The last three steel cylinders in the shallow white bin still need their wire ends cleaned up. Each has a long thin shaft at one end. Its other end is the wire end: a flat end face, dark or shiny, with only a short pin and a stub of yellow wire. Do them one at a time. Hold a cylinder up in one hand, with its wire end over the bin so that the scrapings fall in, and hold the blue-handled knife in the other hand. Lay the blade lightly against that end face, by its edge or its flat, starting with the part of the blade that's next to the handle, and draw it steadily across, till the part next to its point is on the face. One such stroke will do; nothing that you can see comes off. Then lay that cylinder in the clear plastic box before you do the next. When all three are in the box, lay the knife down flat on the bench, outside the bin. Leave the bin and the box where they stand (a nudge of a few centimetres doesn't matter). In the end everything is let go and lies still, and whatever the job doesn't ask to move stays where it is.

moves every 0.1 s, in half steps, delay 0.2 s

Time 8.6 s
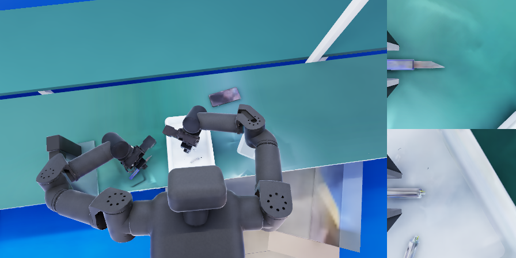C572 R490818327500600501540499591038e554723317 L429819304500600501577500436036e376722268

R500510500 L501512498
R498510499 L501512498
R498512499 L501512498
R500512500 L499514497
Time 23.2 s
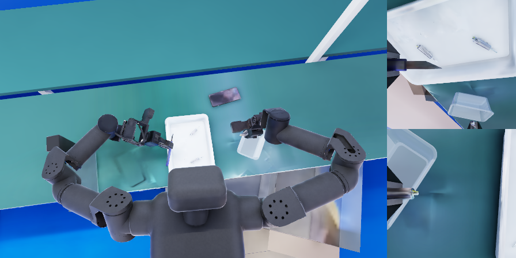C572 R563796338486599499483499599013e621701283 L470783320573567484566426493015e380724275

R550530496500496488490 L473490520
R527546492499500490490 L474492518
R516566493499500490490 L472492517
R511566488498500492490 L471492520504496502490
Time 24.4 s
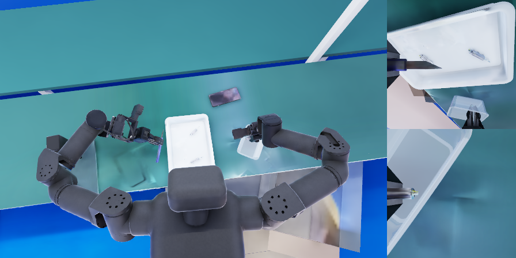C572 R572818339499600502479498598013e617709288 L458780323573567484567426493015e379720274

R507518492 L489496512
R505516491 L489494512
R507516492 L489494512
R505516491 L489496512
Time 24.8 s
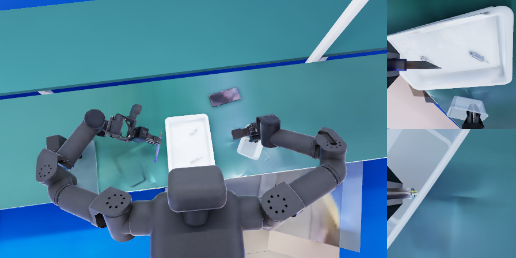C572 R572820339500600502479498598013e616711289 L457780323573567485567426493015e378720274

R508512490498500499514 L491496511
R508508490498500499512 L495496509
R507506492498502499510 L497496510
R507506492 L498496508
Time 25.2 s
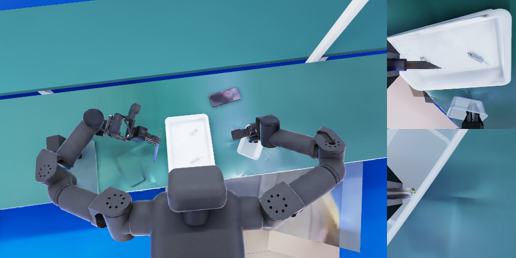C572 R572822339499600502479498598018e615711290 L456780324573567485567426493015e378720274

R507506492 L498496508
R506504494 L499498506
R505504496 L498498504
R504502497
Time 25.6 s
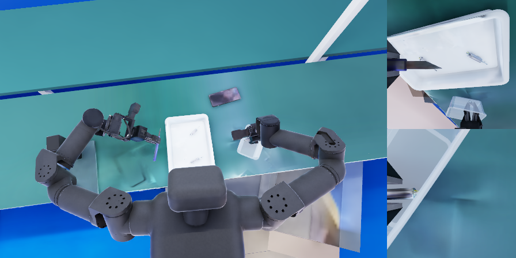C572 R573822338500600501480499598024e615711289 L455779325573567485567426493015e378719274

hold
hold
hold
hold
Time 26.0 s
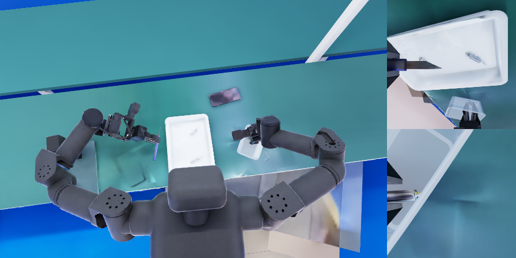C572 R573823338500600501480499598024e616711289 L455779325573567486567426493015e378719274

R500480500
R500460500
R497422505
R496394507
R479396513504496500500
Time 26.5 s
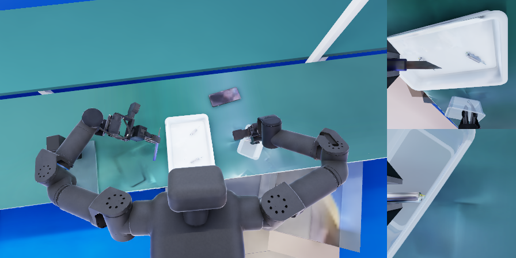C572 R574817337500600499480501598024e617709288 L455779325573567486567426493015e378719274

R463410518504492500500
R440448517502488501500
R429478520502488501500e475514537
R422494514502486501500e467522543
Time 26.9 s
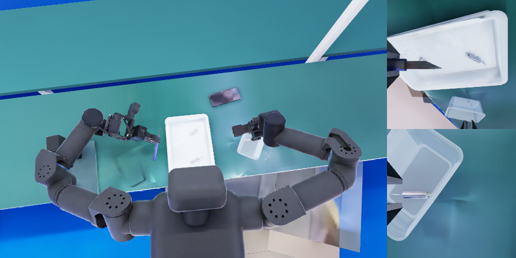C572 R569800338501600500477500597024e619704286 L455779325573567486567426493015e378719274

R449498506501492503500
R450498509500492500500
R438498514500490500500
R422496514502486501500
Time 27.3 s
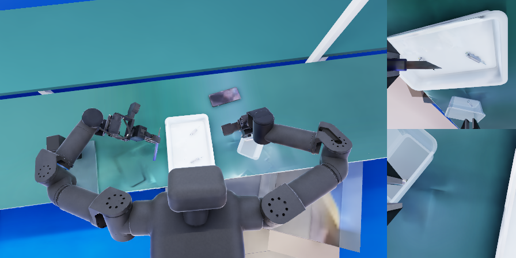C572 R557799340500600500470500595024e614706293 L455779325573567486567426493015e378719274

R451498510500492500500
R450498509500492500506
R438498514500490500506
R422496514500486500500
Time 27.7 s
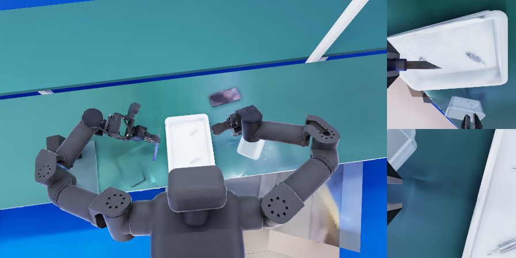C572 R545799342500600501464500593025e607707300 L455779325573567486567426493015e378719274

R450498511500492500500e470516522
R451498510502492501500e469518519
R439500512501490503500
R423498512499488502500
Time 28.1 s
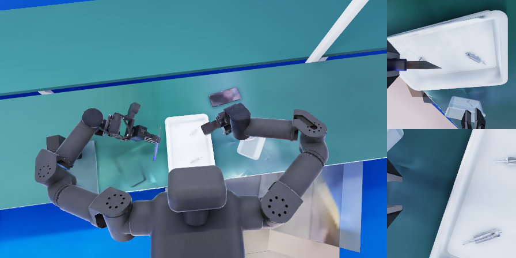C572 R534798344501600501457500590029e599710307 L455779325573567486567426493015e378719274

R449496510500492500500
R447498510500492500500
R438498514500490500500
R422496514502486501500
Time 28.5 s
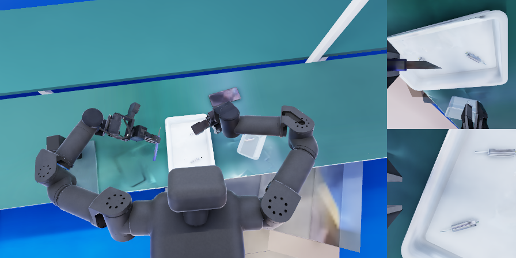C572 R521799346500600500451500587029e589712312 L455779325573567486567426493015e378719274

R449496510502492501500
R450498511502492501505
R439500515500490500505
R424500513500486500500
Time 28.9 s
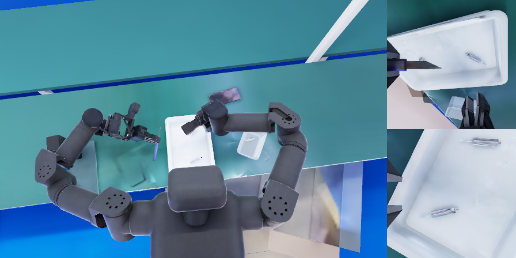C572 R511799348500600500445500584030e580713316 L455779325573567486567426493015e378719274

R443520512502486501500e450524507
R464534508502486501500e466530500
R478542499498490499500
R484524500498492499500
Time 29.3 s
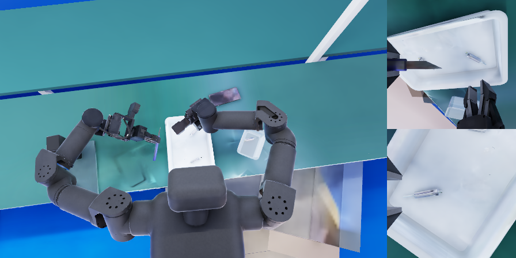C572 R499801351500600501437499578034e571715318 L455779325573567486567426493015e378719274

R493522501
R499522502500496500500
R501522498
R500518500500496500500
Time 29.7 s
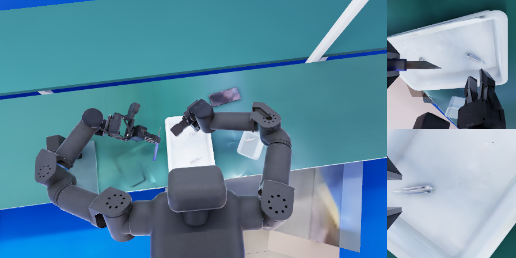C572 R496807351500600500434500575034e567718318 L455779325573567486567426493015e378719274

R497514501
R498512499500496500500
R498512499
R498512499
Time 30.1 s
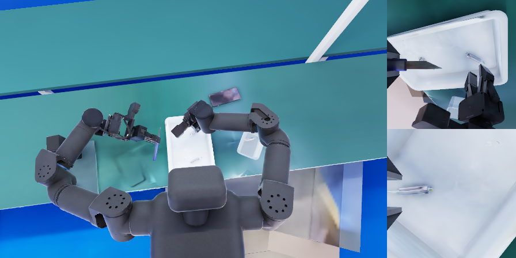C572 R497810351500600500432500573034e567720318 L455779325573567486567426493015e378719274

R498510499502498501500
R498508499
R500504500
hold
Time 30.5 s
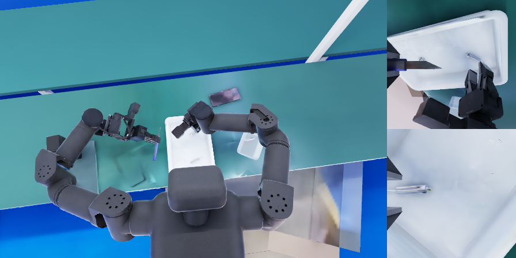C572 R496812351500600501431499573034e566721317 L455779325573567486567426493015e378719274

Re500510496
Re500510496
hold
hold
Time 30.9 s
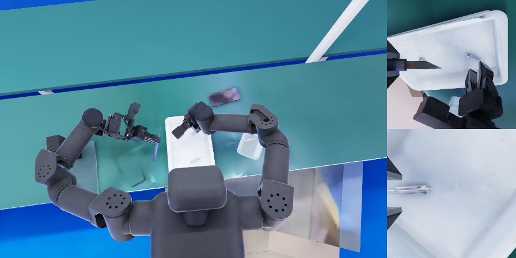C572 R497813351500600501431499572034e566722317 L455779325573567486567426493015e378719274

hold
hold
hold
hold
hold
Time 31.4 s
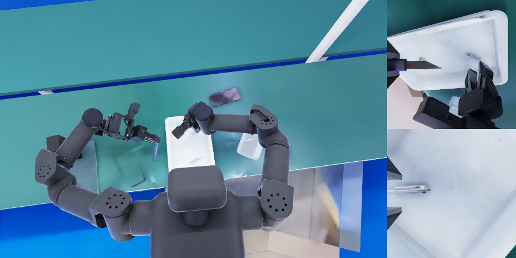C572 R496813351499600501431499572034e567722317 L455779325573567486567426493015e378719274

hold
R502510496498496499500
R505520496
R506530494500496500500
R504532493
R504528493
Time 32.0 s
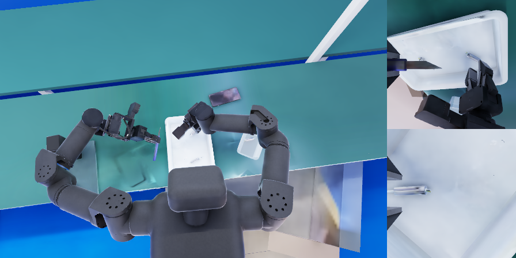C572 R497815351499600501430499571034e566723317 L455779325573567486567426493015e378719274

R502522496501498498500
R501514498
R499512497
R499512497
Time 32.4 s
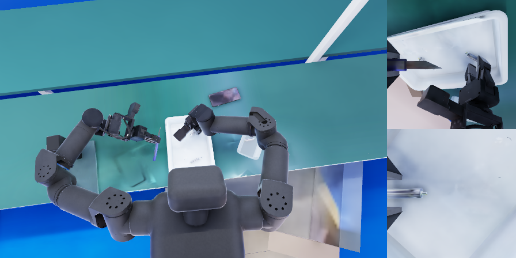C572 R498819350500600501429499570034e566725316 L455779325573567486567426493015e378719274

R499514497
R499512497
R499512497e499516493
R499512497e499516493
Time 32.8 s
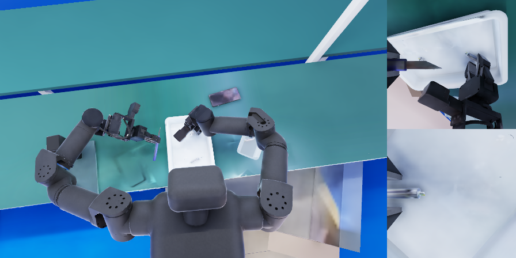C572 R498821350500600501429499570034e565726315 L455779325573567486567426493015e378719274

R497508496497500501467
R500502500499500502467
R498500499500500500478
R498500499500500500488
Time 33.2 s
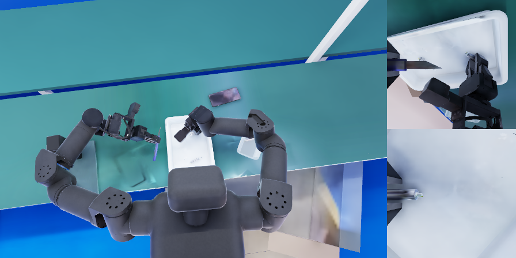C572 R498823350500600501428499570018e565728314 L455779325573567486567426493015e378719274

R498500499500500500488
R498500499500500500488
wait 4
R500484500497504501490
R500466500495510504490
R498440504495516509490
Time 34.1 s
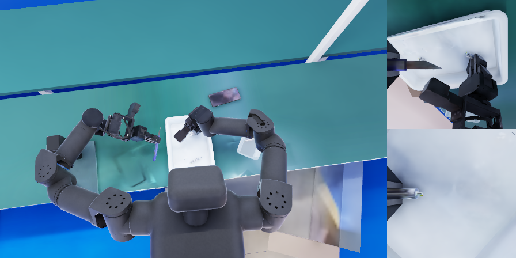C572 R497823349500600500429500570013e565728314 L455779325573567486567426493015e378719274

R498426504493520512490
R497436505494516511490
R500442500493520512490
R500442491490526515490
